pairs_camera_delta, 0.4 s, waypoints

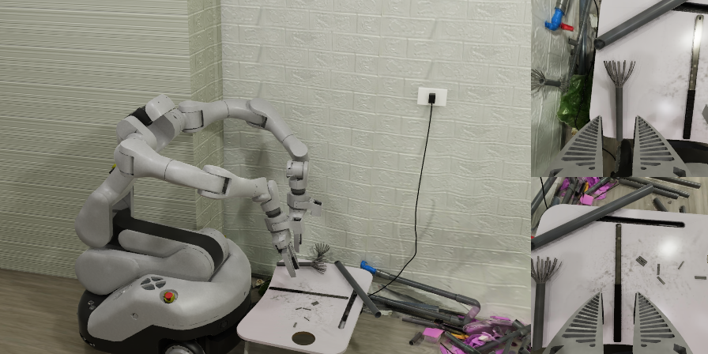R 110 353 2695, 32 90 29, -24 37 -90, 54. L 132 275 2857, 1 91 42, -20 42 -89, 54. Camera 1462, 0 -92 -38

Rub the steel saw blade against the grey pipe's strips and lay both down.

R: position x=+1 y=-9 z=-3 rotation rx=+0.3 ry=+0.1 rz=+0.0 grip=+2 | L: position x=-1 y=-8 z=-1 rotation rx=+0.2 ry=+0.2 rz=+0.0 grip=+1
